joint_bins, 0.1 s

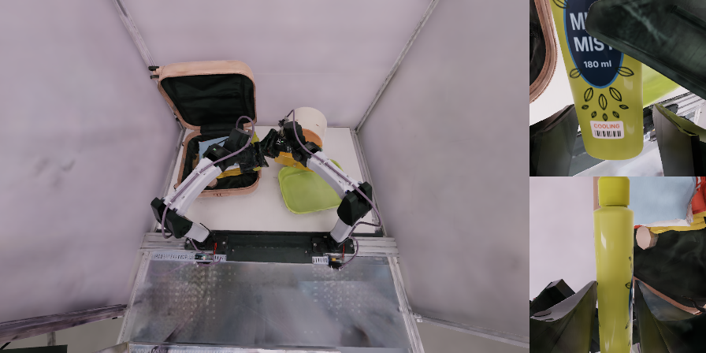R joints 35 99 92 -20 -23 60, 354 59 286, 45 79 -42, 8 -51 -86, 30. L joints -35 85 91 -54 6 -48, 283 52 269, 49 -47 -74, 2 -83 55, 61. Camera -165 19 969, 49 1 -87, 2 -100 0

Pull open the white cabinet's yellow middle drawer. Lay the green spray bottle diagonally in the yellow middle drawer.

128 128 128 128 128 128 0 128 128 128 128 128 128 184
